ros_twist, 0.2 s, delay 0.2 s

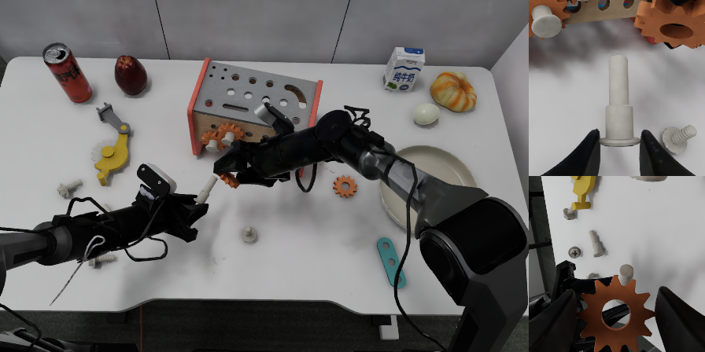R 323 46 149, -2 79 -62, 1 -62 -79, 51. L 277 110 93, 49 -64 -60, -62 -74 28, 24. Camera -2 -5 851, 41 -1 -91, 3 -100 3

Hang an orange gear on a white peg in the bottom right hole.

right_twist: {linear: {x: -0.001, y: 0.000, z: -0.002}, angular: {x: 0.00, y: 0.00, z: 0.00}}
right_gripper: {position: 0.009}
left_twist: {linear: {x: -0.017, y: -0.009, z: 0.024}, angular: {x: -0.07, y: -0.15, z: -0.10}}
left_gripper: {position: 0.000}
